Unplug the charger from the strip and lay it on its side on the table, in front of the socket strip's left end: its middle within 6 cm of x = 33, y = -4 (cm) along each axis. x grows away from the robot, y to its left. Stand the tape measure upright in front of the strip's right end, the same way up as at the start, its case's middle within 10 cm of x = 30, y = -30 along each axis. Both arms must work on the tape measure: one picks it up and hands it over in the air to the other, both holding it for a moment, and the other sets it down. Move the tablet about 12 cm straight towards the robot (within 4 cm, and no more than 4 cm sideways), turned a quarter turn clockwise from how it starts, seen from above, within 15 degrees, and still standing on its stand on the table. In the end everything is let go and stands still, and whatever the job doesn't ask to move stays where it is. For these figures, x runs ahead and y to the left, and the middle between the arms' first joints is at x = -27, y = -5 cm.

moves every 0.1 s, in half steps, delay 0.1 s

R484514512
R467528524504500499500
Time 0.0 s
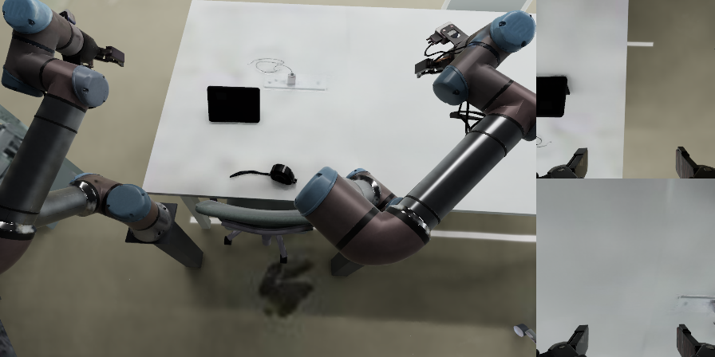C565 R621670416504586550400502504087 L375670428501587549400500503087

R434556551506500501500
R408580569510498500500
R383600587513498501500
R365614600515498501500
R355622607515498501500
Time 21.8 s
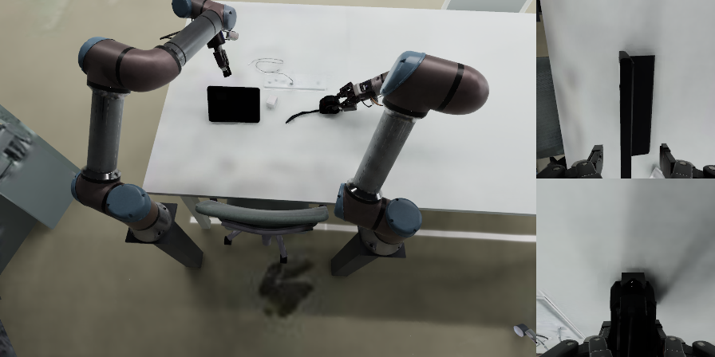C565 R568763466418557501498500400044 L456739481532572439503564577060

hold
hold
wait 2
R500498500500500500531 L505510486500500500493
R500498500500500500531 L512522474500498500493
R515484501500500500531 L520536456500498500487
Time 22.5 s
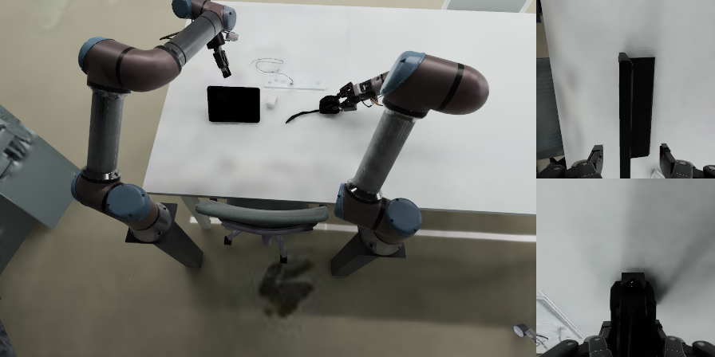C565 R568763466418557501498499400044 L455740480532572438503564576060

R527472502500500500531 L528546444502500500487
R552448502500500500527 L529550442500500500490
R570430502500500500511 L528552444502500500493
R586410500 L525546451
R598396499 L522542456
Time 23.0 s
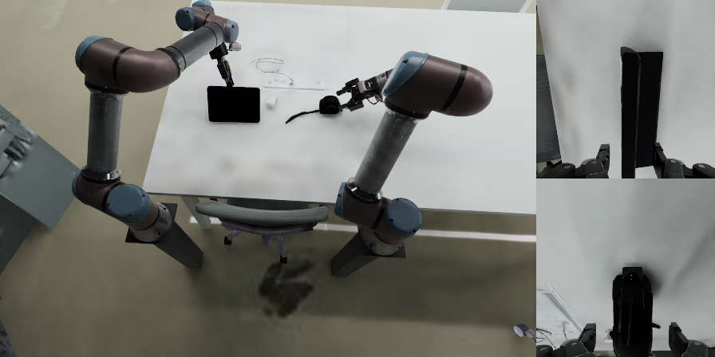C565 R575756466418557501498499400075 L459747472532572439502564577046

R602386496 L517530469
R604382496 L512518481
R591396495 L508508490500500500460
R577410496 L505502495500500500460
R553438498 L503498497500500500460
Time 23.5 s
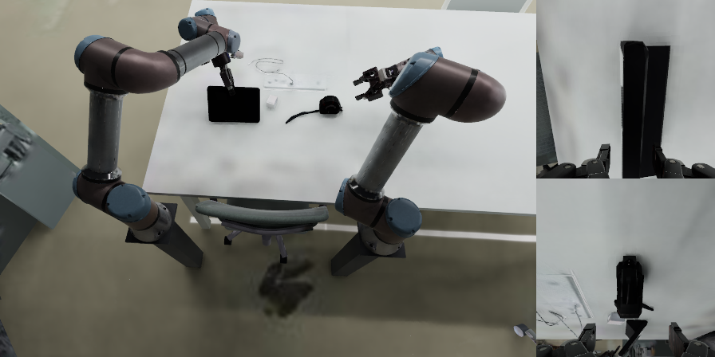C565 R589740465418557501498499400075 L461751469532572439502564577046

R534460498 L504496499
R518478500 L504496499500500500464
R510488500 L502496500500500500480
R506494501 L502498500500500500483
R504498501 L500498500500500500483
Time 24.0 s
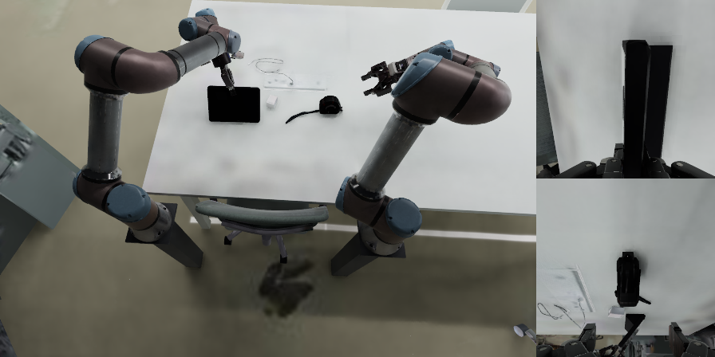C565 R593735465418557501498499400075 L461751468532572439502564577017

L500498500500500500483
hold
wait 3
L500476500
L500454498500502500490
L501444479500522500490
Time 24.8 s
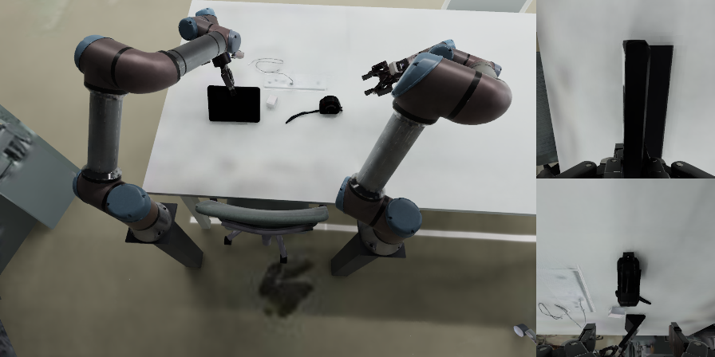C565 R593735465418557501498499400075 L461750468532572439502564577017

L503444462500544500490
L505458443500564500490
L506472431500580500490
L505486425500590500490
L506496421498594500490
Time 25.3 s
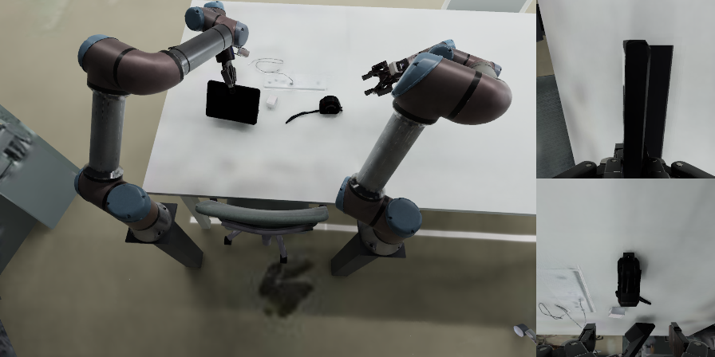C565 R593735465418557501498499400075 L462742461514573433523564574017

L505502419498596500490
L505504419498598500490
L505504419498598500490
L506502421500598500490
L506500421500598500490
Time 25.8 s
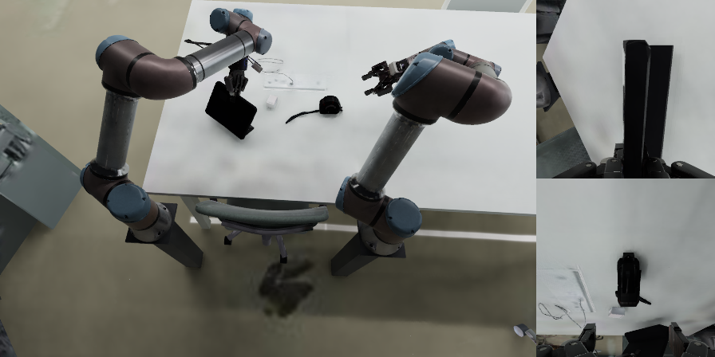C565 R593735465418557501498499400075 L463743449480572434556564553017

L506502421500598500490
L506502421498598500490
L506502422498598500490
L508508428500592500490
L507514433500586502490
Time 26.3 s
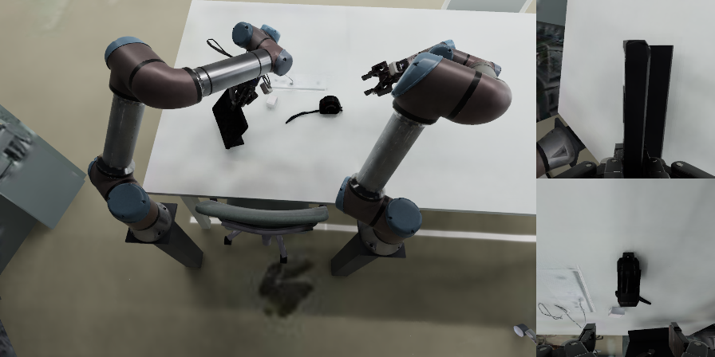C565 R593735465418557501498499400075 L464742437450572452575564519017

L504532450500564502490
L502550467500542502490
L500556482500524500490
L500556490500512500490
L499542496500506500490
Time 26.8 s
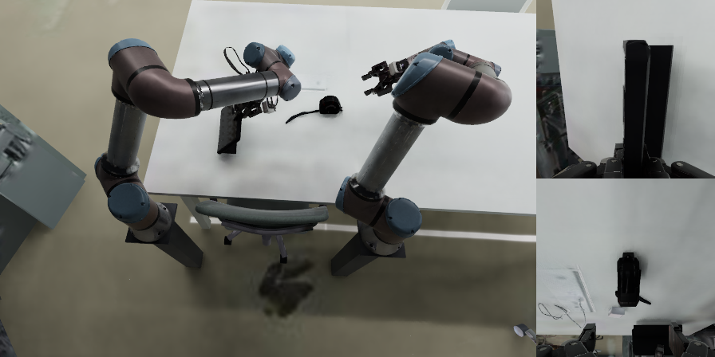C565 R593735465418557501498499400075 L465748431440573467577564499017

L498530499
L498520499
L498512499
L498508499
L498506499
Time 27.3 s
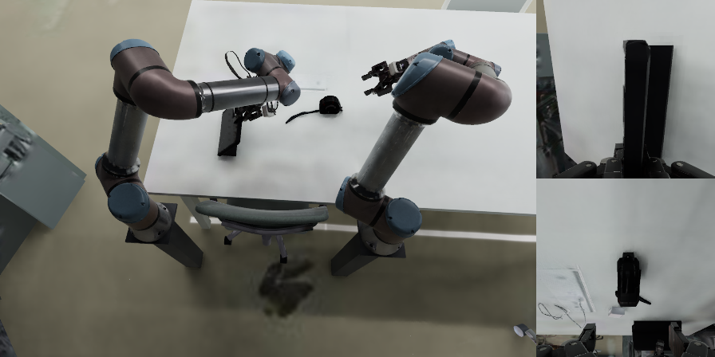C565 R593735465418557501498499400075 L465751431439573468577564498017

L498504500
hold
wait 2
L500502500500500500533
L500500500500500500532
L512484507500500500533
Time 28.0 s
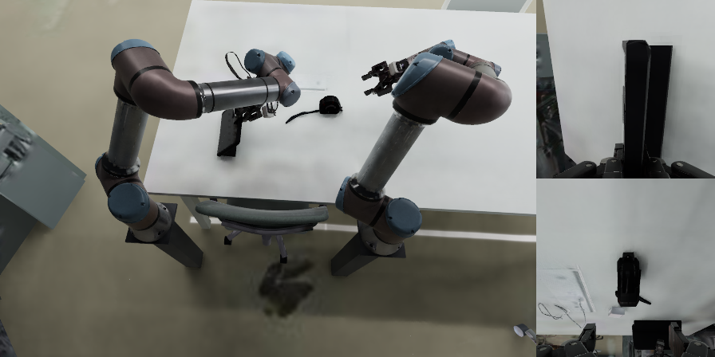C565 R593735465418557501498499400075 L465751431439572468577564498017

L526468514500500500532
L550438527500500500528
L570414537500500500512
L587394545
L596382551
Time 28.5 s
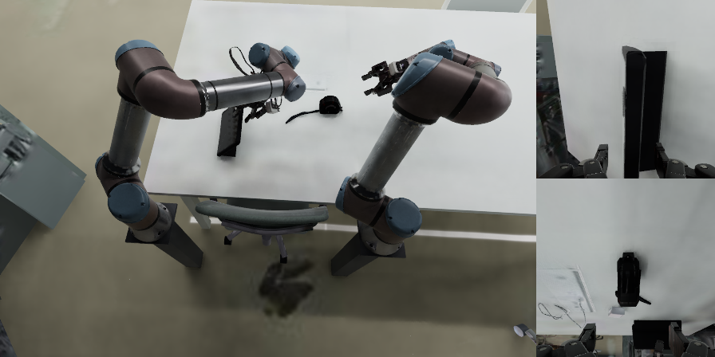C565 R593735465418557501498499400075 L471744434439572468577564497050

L589390547
L577402539
L554430526
L535454516
L518474508
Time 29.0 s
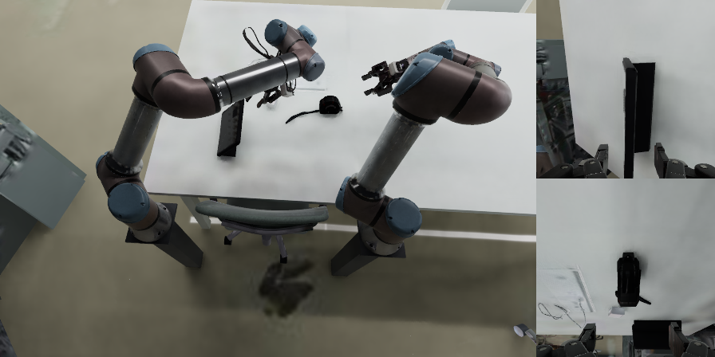C565 R593735465418557501498499400075 L482731440438572468577564497050

L509484504
L504490501
L502494501
L502496500
hold
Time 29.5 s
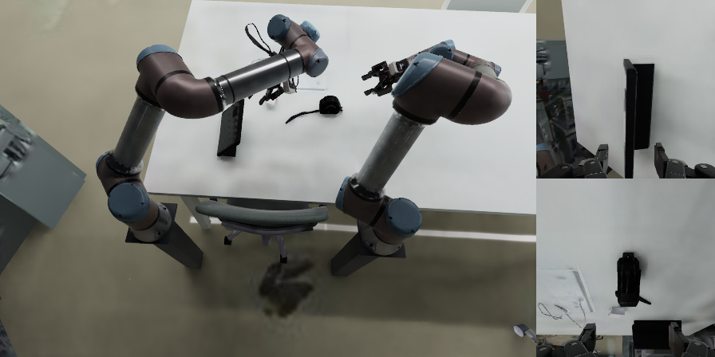C565 R593735465418557501498499400075 L483729441439572468577564497050

hold
hold
hold
hold
hold
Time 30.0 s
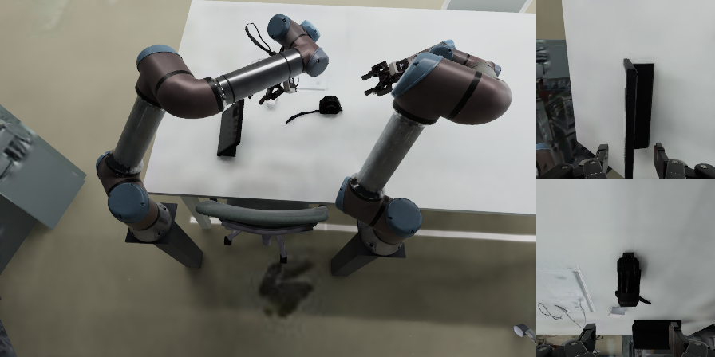C565 R593735465418557501498499400075 L483729441439572468577564498050

hold
hold
hold
hold
hold
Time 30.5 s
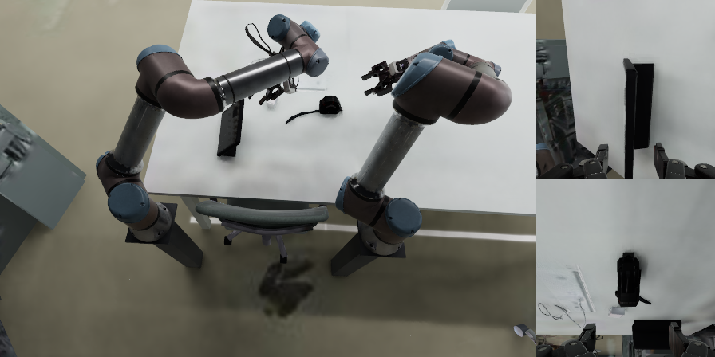C565 R593735465418557501498499400075 L483729441439572468577564498050

hold
hold
hold
hold
hold
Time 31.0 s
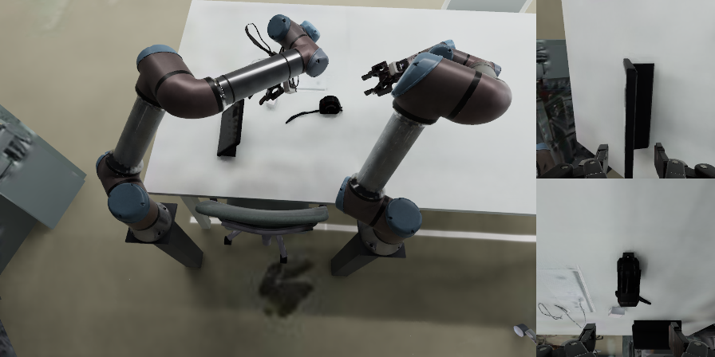C565 R593735465418557501498499400075 L483729441439572468577564498050

done
